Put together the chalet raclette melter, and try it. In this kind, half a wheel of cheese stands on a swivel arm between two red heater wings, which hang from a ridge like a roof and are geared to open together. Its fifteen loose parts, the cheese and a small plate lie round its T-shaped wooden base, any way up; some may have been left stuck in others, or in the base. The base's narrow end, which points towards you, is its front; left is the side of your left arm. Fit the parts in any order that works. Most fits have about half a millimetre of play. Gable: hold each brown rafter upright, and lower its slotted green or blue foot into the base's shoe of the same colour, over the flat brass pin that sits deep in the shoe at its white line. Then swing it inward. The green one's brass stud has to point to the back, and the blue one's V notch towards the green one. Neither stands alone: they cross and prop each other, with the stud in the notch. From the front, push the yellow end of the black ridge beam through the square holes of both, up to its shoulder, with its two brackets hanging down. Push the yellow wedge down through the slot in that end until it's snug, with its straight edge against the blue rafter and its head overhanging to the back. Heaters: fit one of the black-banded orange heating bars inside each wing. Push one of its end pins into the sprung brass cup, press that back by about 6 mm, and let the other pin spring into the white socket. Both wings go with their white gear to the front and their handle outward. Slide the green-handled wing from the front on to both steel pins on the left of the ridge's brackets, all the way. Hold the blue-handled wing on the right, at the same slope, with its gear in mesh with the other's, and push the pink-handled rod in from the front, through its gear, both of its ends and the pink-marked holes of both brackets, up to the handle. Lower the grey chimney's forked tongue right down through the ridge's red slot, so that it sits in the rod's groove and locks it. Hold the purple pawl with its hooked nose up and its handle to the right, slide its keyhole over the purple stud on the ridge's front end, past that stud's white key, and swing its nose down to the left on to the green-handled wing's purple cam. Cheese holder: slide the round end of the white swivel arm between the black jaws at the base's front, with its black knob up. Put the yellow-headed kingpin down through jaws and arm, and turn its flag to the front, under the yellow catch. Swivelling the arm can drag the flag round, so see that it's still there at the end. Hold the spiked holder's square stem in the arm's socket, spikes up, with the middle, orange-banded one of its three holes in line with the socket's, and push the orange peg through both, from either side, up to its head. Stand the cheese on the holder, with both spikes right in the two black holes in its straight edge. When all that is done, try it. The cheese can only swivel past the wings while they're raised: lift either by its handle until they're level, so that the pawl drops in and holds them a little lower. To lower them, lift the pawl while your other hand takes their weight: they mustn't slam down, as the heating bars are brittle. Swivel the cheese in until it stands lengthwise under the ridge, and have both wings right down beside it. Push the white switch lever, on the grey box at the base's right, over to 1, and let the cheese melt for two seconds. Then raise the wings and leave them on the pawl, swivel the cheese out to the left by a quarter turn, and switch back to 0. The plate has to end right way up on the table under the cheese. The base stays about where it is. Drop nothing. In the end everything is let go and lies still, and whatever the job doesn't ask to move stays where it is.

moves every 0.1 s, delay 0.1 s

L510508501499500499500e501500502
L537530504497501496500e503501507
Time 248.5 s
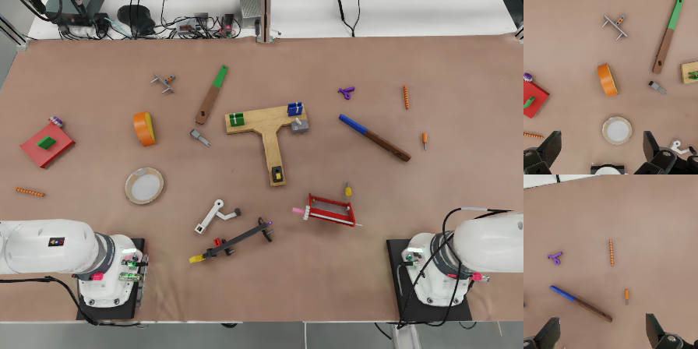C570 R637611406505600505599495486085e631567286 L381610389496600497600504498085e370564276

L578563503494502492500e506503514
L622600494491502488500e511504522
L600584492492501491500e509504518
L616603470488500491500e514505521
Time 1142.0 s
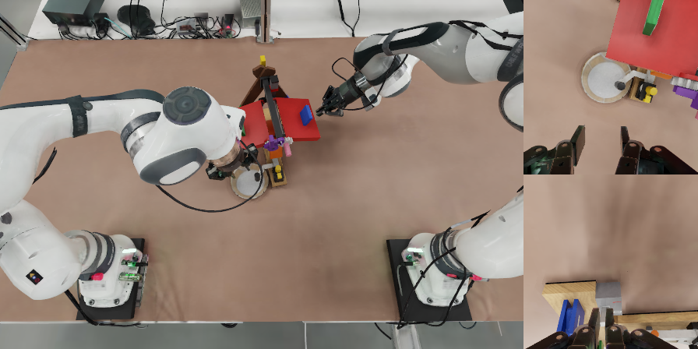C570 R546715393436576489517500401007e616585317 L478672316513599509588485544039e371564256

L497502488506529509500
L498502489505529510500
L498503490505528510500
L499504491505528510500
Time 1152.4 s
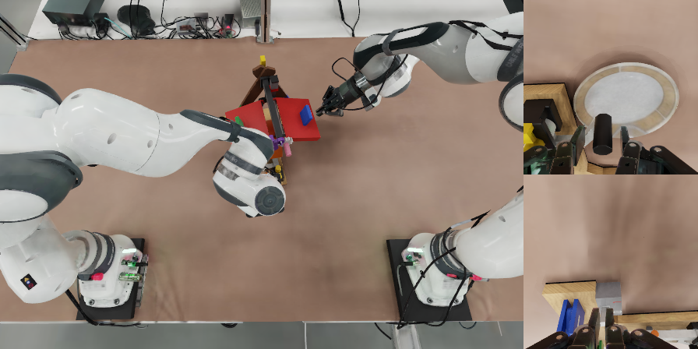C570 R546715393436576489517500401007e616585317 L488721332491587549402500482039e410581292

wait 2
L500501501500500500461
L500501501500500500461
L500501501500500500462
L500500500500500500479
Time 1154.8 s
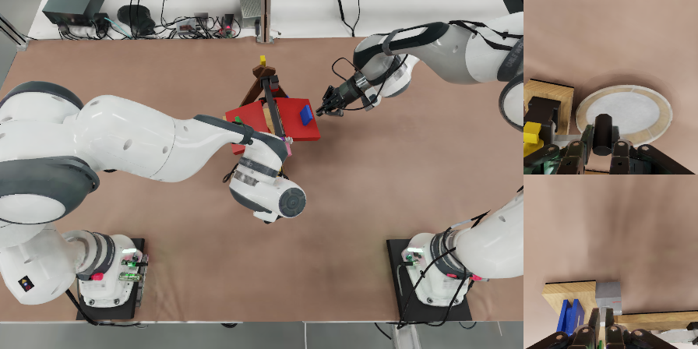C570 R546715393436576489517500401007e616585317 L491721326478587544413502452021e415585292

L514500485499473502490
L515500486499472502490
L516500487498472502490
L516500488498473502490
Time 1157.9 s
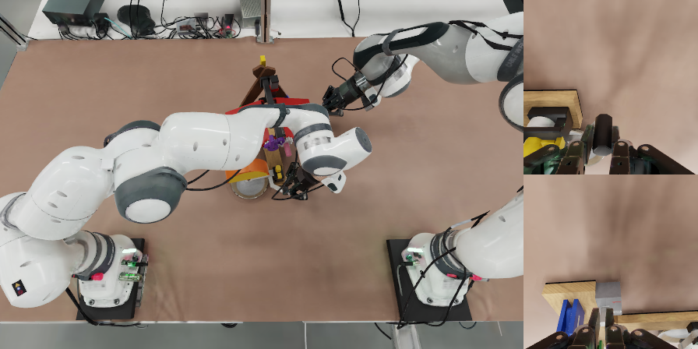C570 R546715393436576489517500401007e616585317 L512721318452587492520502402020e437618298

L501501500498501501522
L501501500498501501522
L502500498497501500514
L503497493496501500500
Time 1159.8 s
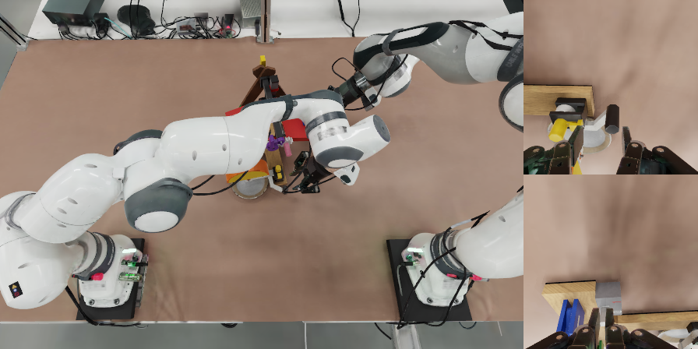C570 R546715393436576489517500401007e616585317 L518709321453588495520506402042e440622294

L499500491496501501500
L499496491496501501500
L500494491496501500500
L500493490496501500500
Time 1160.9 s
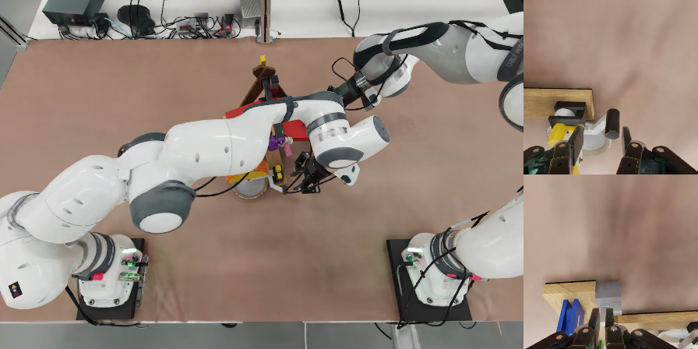C570 R546715393436576489517500401007e616585317 L519711322453588495521506402042e441624294

L499493489496502501500
L498493489496502501500
L498493489496501501500
L498493489496501501500
L498493489496501501500
L498493489496501501500
L498493490496501501500
L499493491496501501500
L499494494
L500496495
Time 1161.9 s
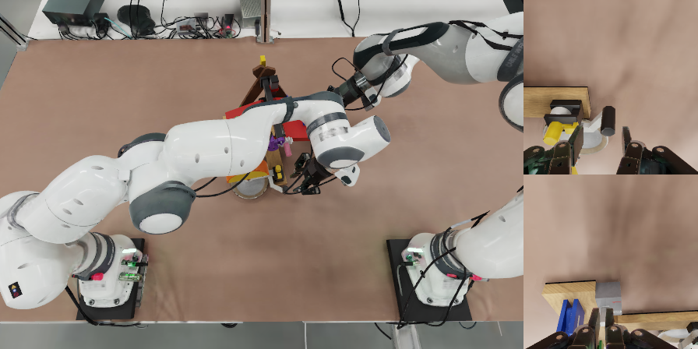C570 R546715393436576489517500401007e616585317 L519710320452588493520504402042e441624294

L500497496
L500498496
L500498496
L500499496
L500499496
R491503501500499500500 L500499496
R484507501500497500500 L500499496
R483507502 L500499496
R482511503 L500499496
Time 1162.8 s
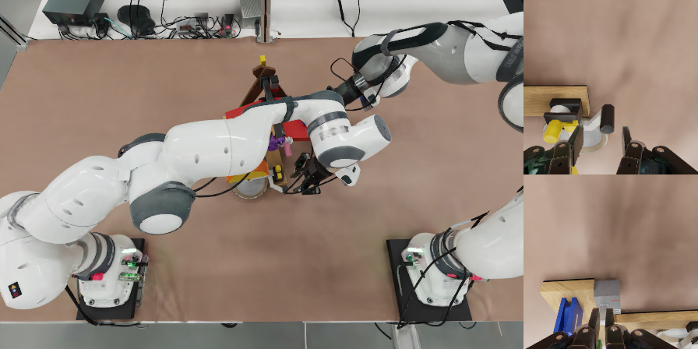C570 R544715392436576489518501402007e615585317 L519710320452587493520503402042e441624294

R484515505 L500499498
R488515506
R489516507
R490515507
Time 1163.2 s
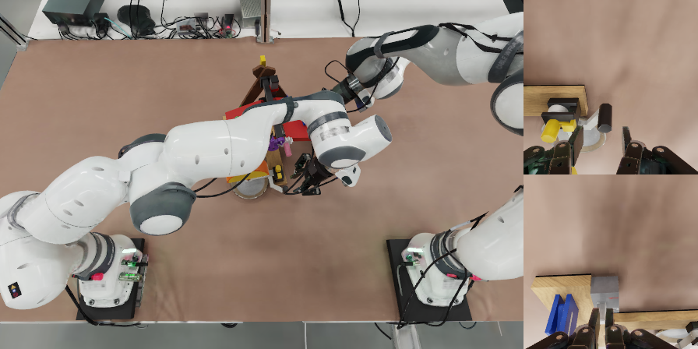C570 R540717391436576487520500402007e613587318 L519709319452587492520502402042e441624293

R490514506
R489514506
R488513506
R488513506
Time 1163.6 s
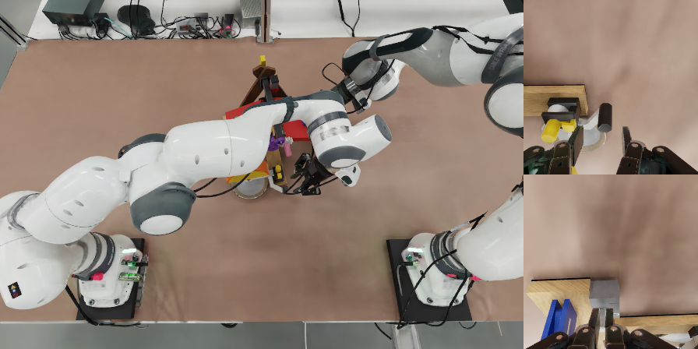C570 R539720391437576486521500402007e612588319 L519709319452587492520502402042e441624293

R489512506
R491510506
R492508507
R493506507
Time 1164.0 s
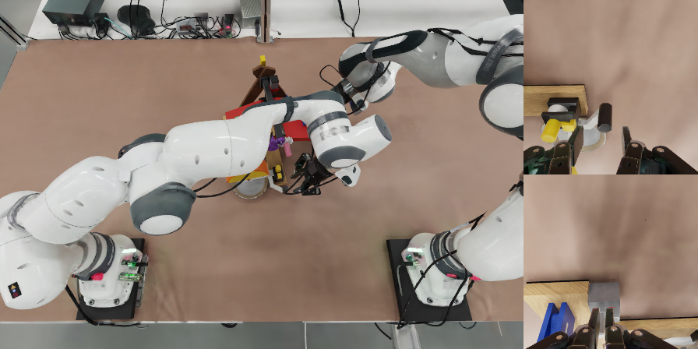C570 R538722391437576486521500402007e611589320 L519709319452587492520502402042e441625293

R494505507
R494505507
R494505507
R494505507
R494505506
R494505506
R495505505
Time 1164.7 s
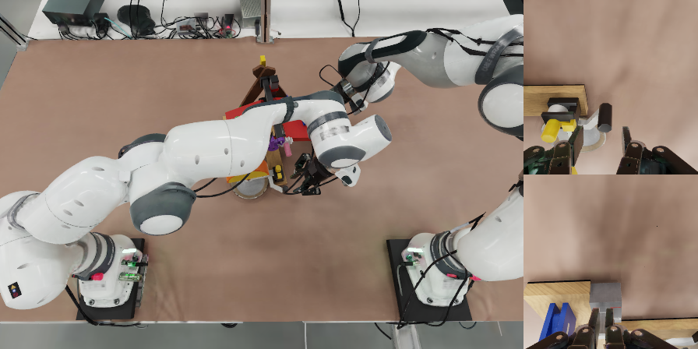C570 R537722391437576487521500402007e611590321 L519709319452587492520502402042e441625293

R496504505
R496503505
R496503505
R496503505
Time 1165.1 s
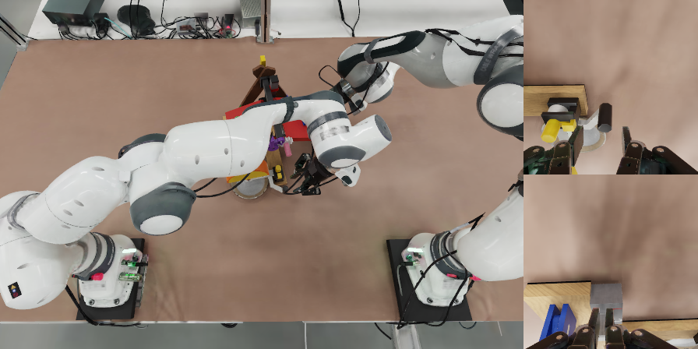C570 R537722392437576487521500402007e611590321 L519709319452587492520502402042e441625293

R497503504
R497502503
R498502503
R498501502
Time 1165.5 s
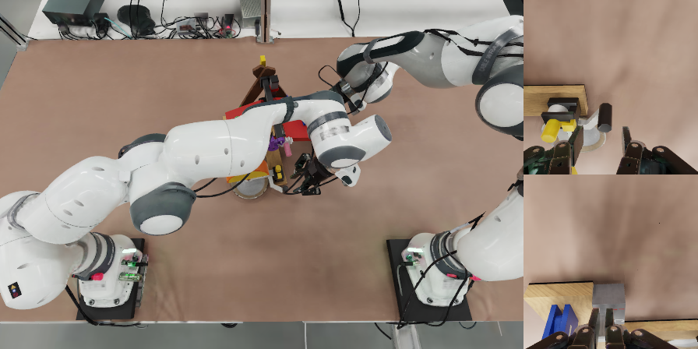C570 R536723392437576487520500402007e611591321 L519709319452587492520502402042e441625293

R499501502
hold
hold
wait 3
R497499500
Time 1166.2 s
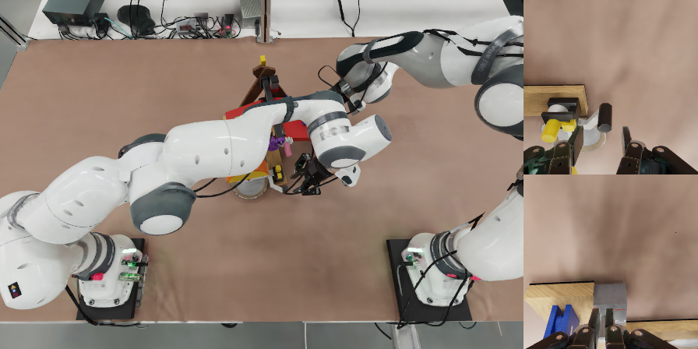C570 R536723393436576488520500402007e611591322 L519709319452587492520502402042e441625293

R494498499
R493497498
R492497498
R492497498
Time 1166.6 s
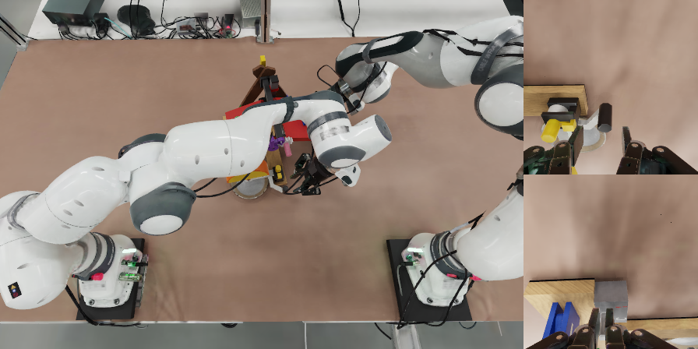C570 R535723393436576488520501402007e611591322 L519709319452587492520502402042e441625293

R493497498
R491497497
R489496497
R489497497
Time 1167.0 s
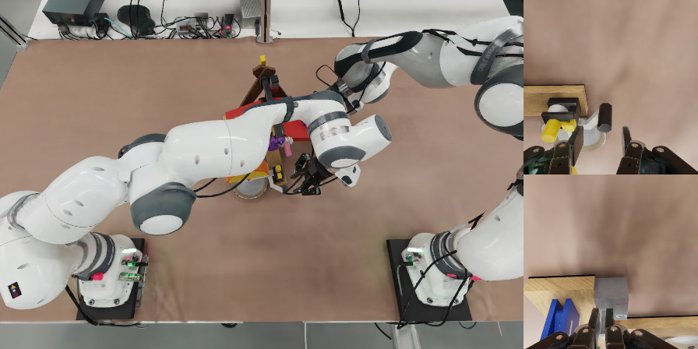C570 R533722392436576488520501402007e611591322 L519709319452587492520502402042e441625293

R488498496
R488499496
R489499496
R488500496
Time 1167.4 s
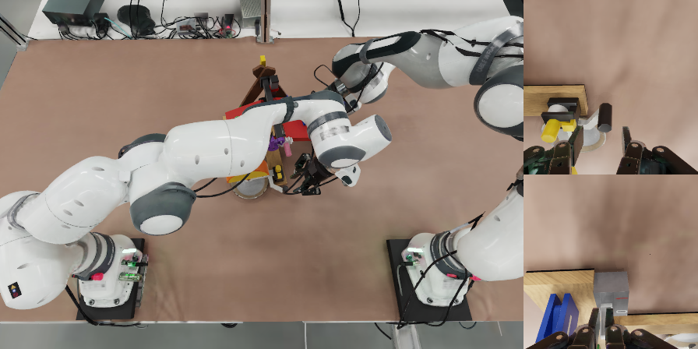C570 R531722392436576488520501402007e610591322 L519709319452587492520502402042e441625293

R488501496
R488501496
R488501496
R488501496
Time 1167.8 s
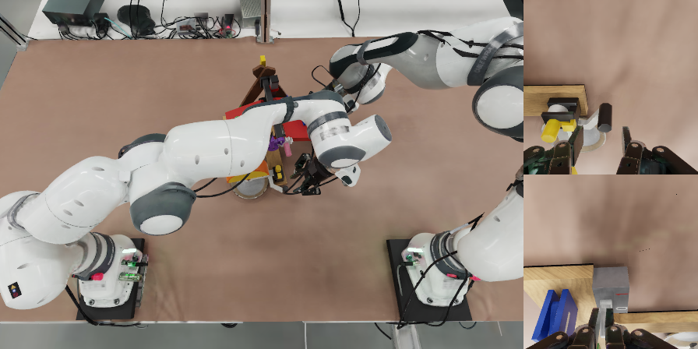C570 R529722392436576488520501402007e609592322 L519709319452587492520502402042e441625293

R488501496
R488501496
R487501496
R487501496
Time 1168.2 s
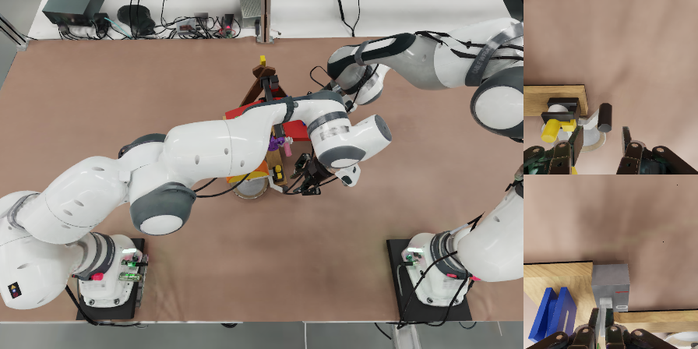C570 R528722391436576488520501402007e609592322 L519709319452587492520502402042e441625293

R487501496
R500500500
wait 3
R506493501
R512486502
R522478502
R530471501
R533474499
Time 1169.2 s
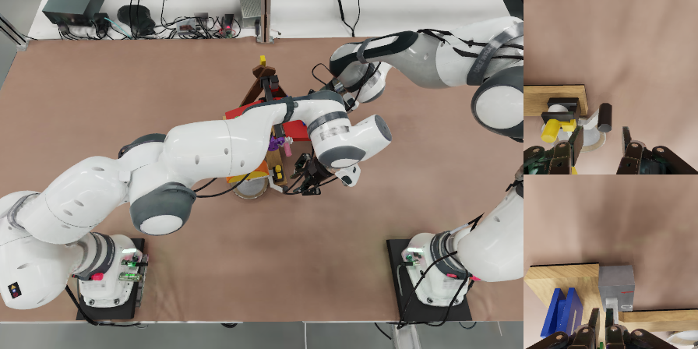C570 R530720394435575489518501402007e610591321 L519709319452587492520502402042e441625293

R532481495
R529490490499497498500
R524496487499496498500
R520498487500496498500
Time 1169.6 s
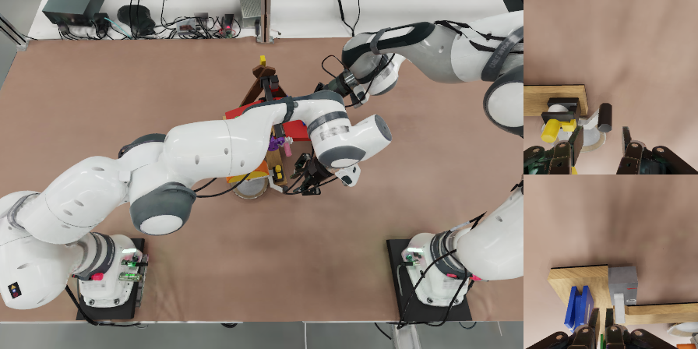C570 R537715397434575490516501401007e613589320 L518709319452587492520502402042e441625293

R519498488500496498500
R519497489500496498500
R519496489500495498500
R518496489500495498500
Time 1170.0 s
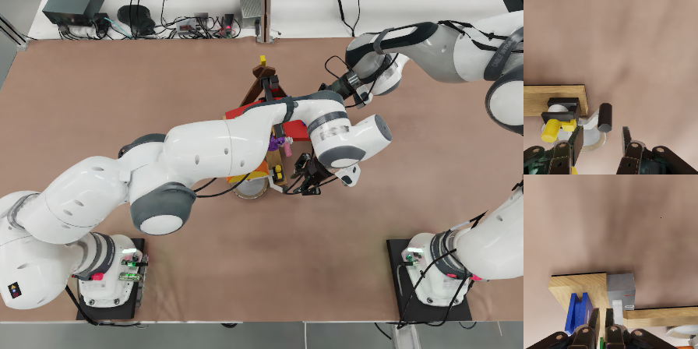C570 R540716397434575489516500401007e614589320 L518709319452587492520502402042e441625293

R515495489500495498500
R512495488500496498500
R510495488501496498500
R509495488501496498500
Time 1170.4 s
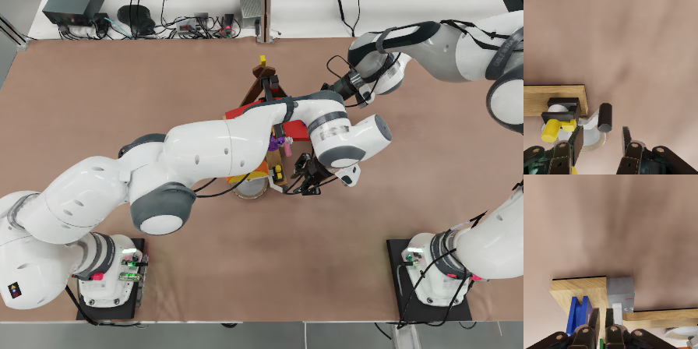C570 R541717397434575489517500401007e614588320 L518709319452587492520502402042e441625293

R509495488501496498500
R509495488501496498500
R509495488501496498500
R509495488500496498500
R509494489500497498500
R507495492
R505496494
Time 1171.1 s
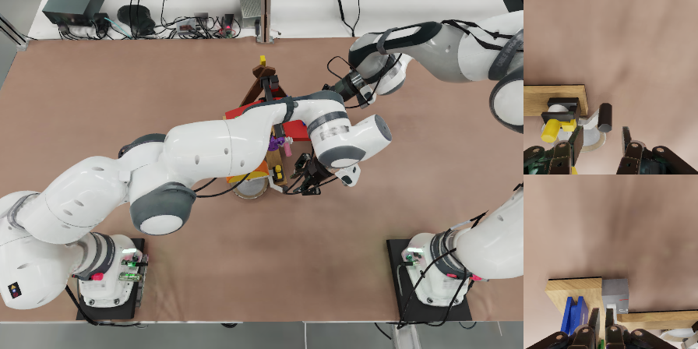C570 R543716395435575488519500402007e615587319 L518709319452587492520502402042e441625293

R504498495
R504499496
R504499497
R504498497
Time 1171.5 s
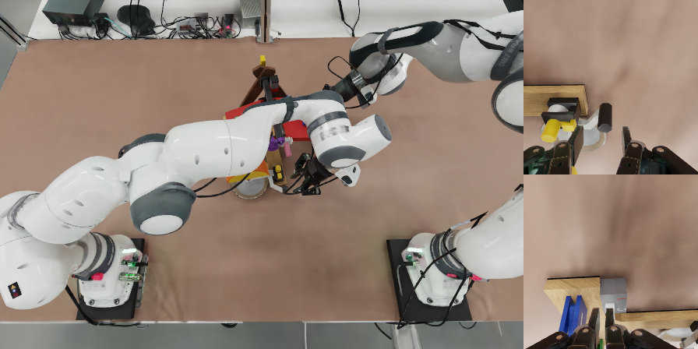C570 R543716395436576488519500402007e615587319 L518709319452587492520502402042e441625293

R503498497
R503498498
R502498498
R502498498
R502498498
R502498498
R502498498
R502498498
R501499498
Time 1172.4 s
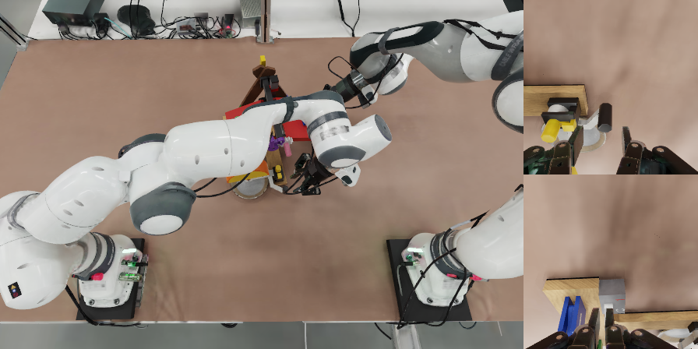C570 R544715394436576487520500402007e615587319 L518709319452587492520502402042e441625293

hold
hold
hold
hold
R507488501500500500540
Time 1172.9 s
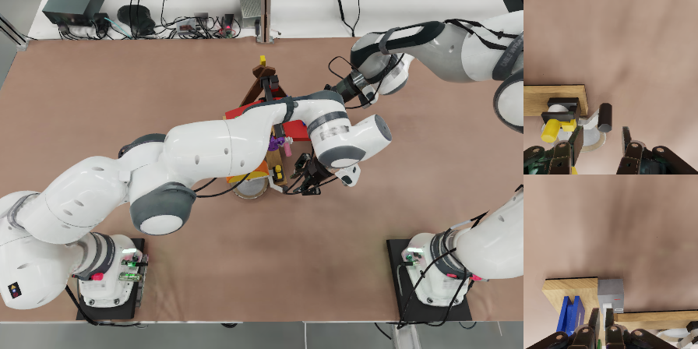C570 R544715394436576487520500402007e615586318 L518709319452587492520502402042e441625293

R513476503500500500540
R520462504500500500540
R525453505500501500540
R527448504499501500539
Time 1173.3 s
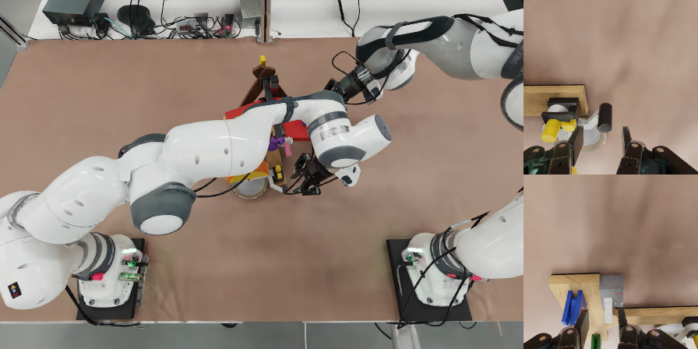C570 R547709395436576487522501402036e617584315 L518709319452587492520502402042e441625293

R527448503499502500528
R518465501499502500516
R509482500500501499505
R502496498
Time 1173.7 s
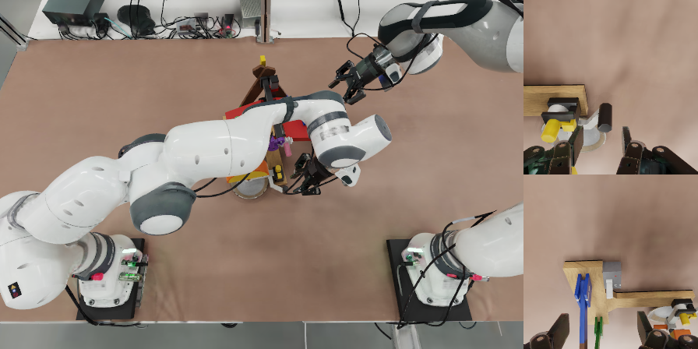C570 R555694397436576487521501402070e621578309 L518709319452587492520502402042e441625293

R498504499
R497505500
R496503502
R496502503
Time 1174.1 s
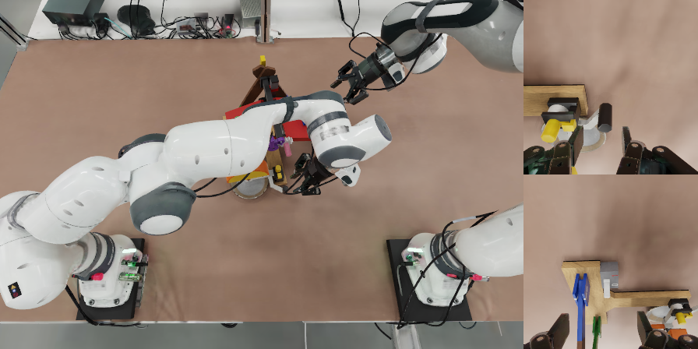C570 R556694396436576487521501402070e621577307 L518709319452587492520502402042e441625293

R496502503
R496502503
R496502503
R496502503
R496502503
R496502503
R496502504
R497502504
R498502505
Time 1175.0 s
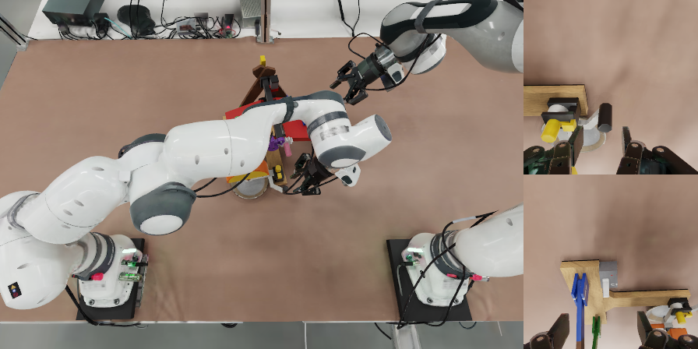C570 R555694395436576486521500402070e621577307 L518709319452587492520502402042e441625293

R499502505
R499502505
R499502505
R499502505
R499502505
R499502505
R499502504
R499502503
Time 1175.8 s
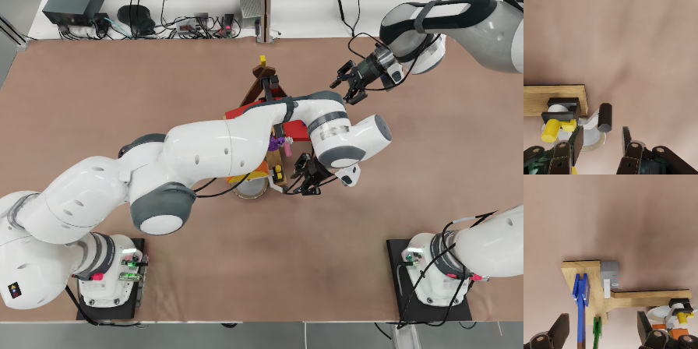C570 R555694396437576487521500402070e621577307 L518709319452587492520502402042e441625293

R499502503
R499501503
R499501503 L500497488
R499501503 L500494477
R499501503 L494487467
R499502503 L486480461
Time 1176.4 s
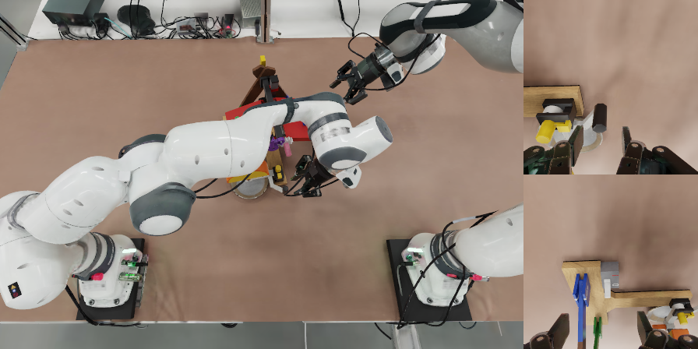C570 R555694396437576487521500402070e621577307 L519709316452587491519500402042e441623293

R499502502 L471471469503500500527
R499501502 L458464480504500500527
L446460489504499500526
L438460494503498500513
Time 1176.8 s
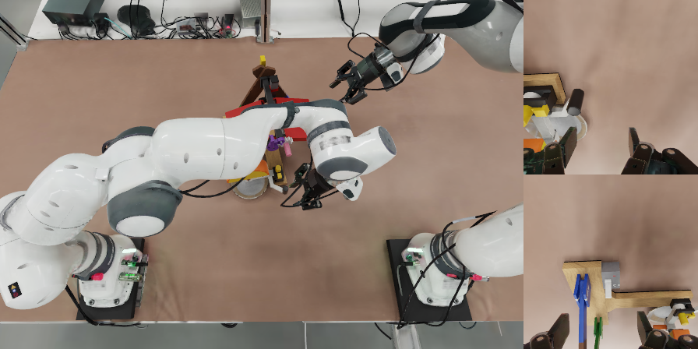C570 R555694396437576487521500402070e621577308 L516703307452587491518500402063e437612291

L435462496503497500500
L434465495502498500500
L433465493502498499500
L433465491
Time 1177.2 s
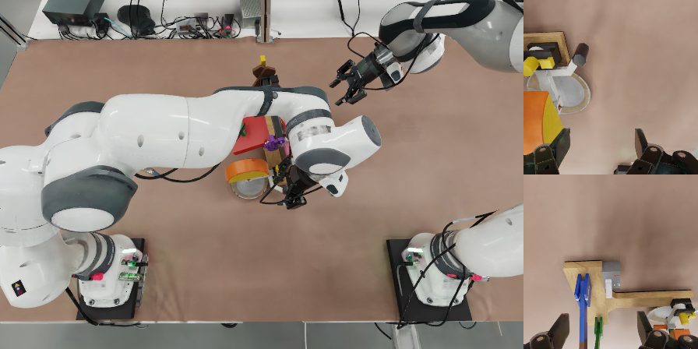C570 R555694396437576487521501402070e621577308 L501691307451587491519501402069e425593290

L430462491
L427460492
L426459493502500498500
L425459493503500498500
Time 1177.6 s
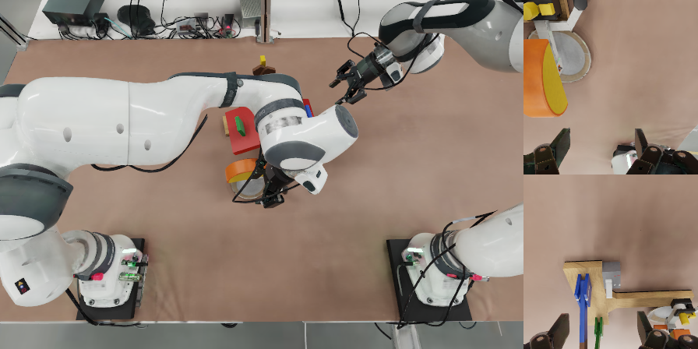C570 R555694397437576487521500402070e621577308 L485679305450586491519500402069e410579286

L425460492503500498500
L425460492502500498500
L424459491
L423459492
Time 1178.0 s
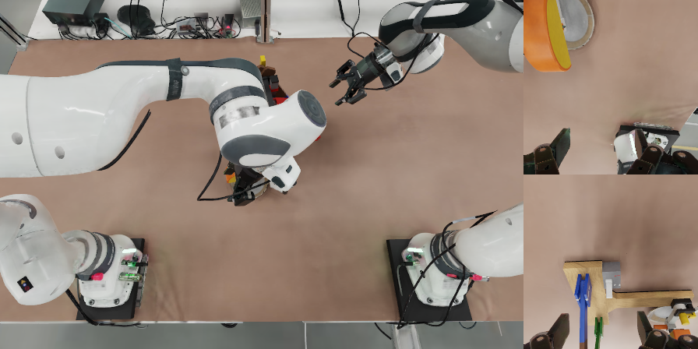C570 R555694397437576487521501402070e621577308 L467667303451587492518501402069e394569276

L424459492
L424460492502498498500
L443473494502498498500
L462487495501498498500
